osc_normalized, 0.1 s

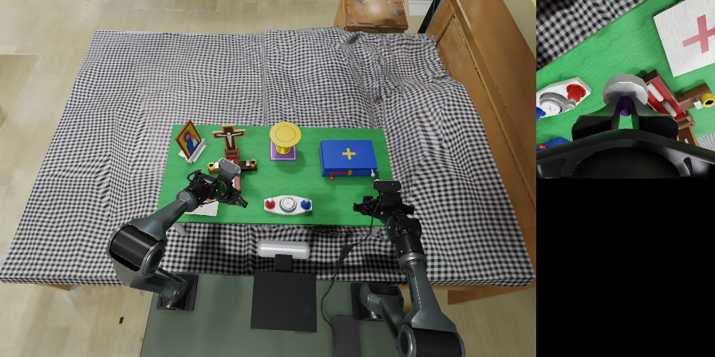R 279 -304 471, 67 -2 -74, 1 100 -2, 56. L 301 151 400, 33 -18 -93, 48 88 0, 13. Camera -138 21 1347, 47 1 -88, 5 -100 2

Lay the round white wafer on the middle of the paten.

[0.015, 0.085, -0.017, -0.003, -0.023, 0.069, -0.30, 0.000, 0.000, 0.000, 0.000, 0.000, 0.000, 0.86]
